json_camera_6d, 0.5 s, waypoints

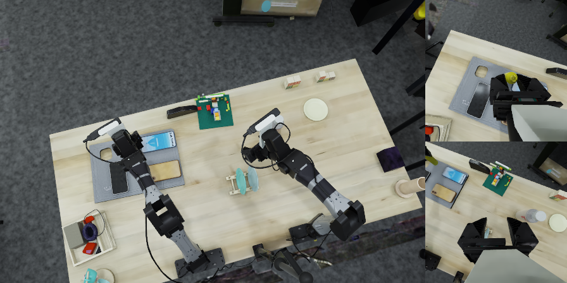R 159 0 1323, -40 -26 88, 78 -60 18, 68. L -373 -12 1428, -35 -33 88, 84 -53 14, 35. Camera 1469, 0 -29 -96
{"right": {"position": [0.159, 0.000, 1.323], "rotation": [-0.479, -0.756, -0.446, 0.779, -0.600, 0.180], "gripper": 0.068}, "left": {"position": [-0.373, -0.012, 1.428], "rotation": [-0.414, -0.786, -0.459, 0.838, -0.526, 0.144], "gripper": 0.035}}

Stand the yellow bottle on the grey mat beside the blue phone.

{"right": {"position": [0.159, 0.000, 1.323], "rotation": [-0.479, -0.756, -0.447, 0.779, -0.600, 0.180], "gripper": 0.068}, "left": {"position": [-0.368, 0.003, 1.458], "rotation": [-0.427, -0.806, -0.410, 0.838, -0.523, 0.155], "gripper": 0.016}}
